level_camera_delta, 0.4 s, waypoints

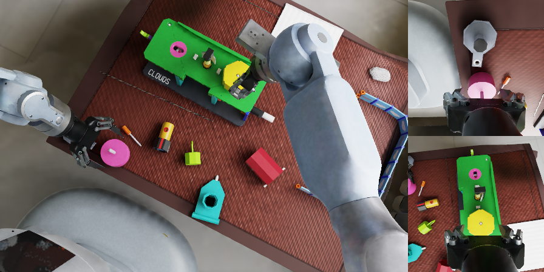R 82 961 283, -23 96 16, 57 0 82, 80. L -224 1085 127, 44 86 -25, 51 0 86, 85. Camera 1118, 0 99 15, 100 0 0

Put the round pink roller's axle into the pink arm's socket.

R500500500500500500501 L506519497500500500497
